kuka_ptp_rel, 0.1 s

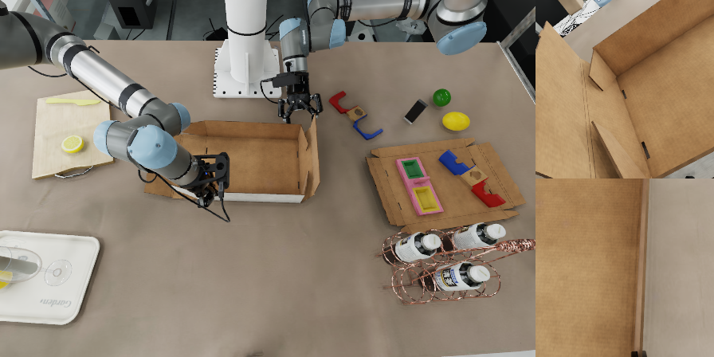R joints 43 -48 74 -67 130 -24, 549 -107 72, -6 26 -96, 100 -2 -7, 4. L joints 0 -110 -111 -83 -39 -64, 330 175 75, 77 10 -63, -29 -82 -49, 87. Camera 855 -9 799, -43 7 -90, 6 100 5

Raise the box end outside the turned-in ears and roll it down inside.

R: GRIP(0.0)
L: PTP_REL {A1 -0.01, A2 0.20, A3 -0.03, A4 -0.59, A5 -0.06, A6 0.12}
L: GRIP(87.2)
